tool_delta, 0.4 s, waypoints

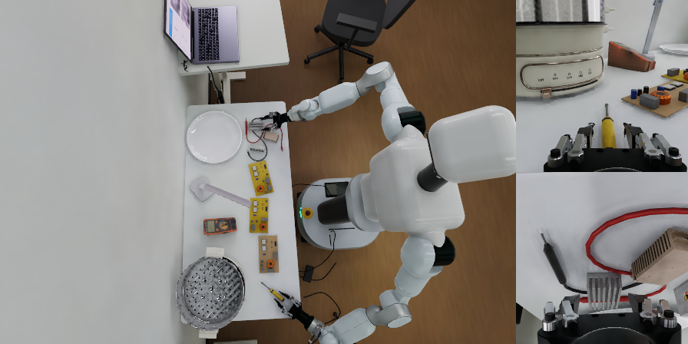R 25 1418 614, -82 58 -3, 2 -1 -100, 63. L 101 1431 -297, -78 23 59, 60 0 80, 36. Camera 1452, 0 97 23, 100 0 0

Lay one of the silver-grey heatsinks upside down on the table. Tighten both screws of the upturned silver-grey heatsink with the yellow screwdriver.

R504500519500499501499 L492500509500500500499
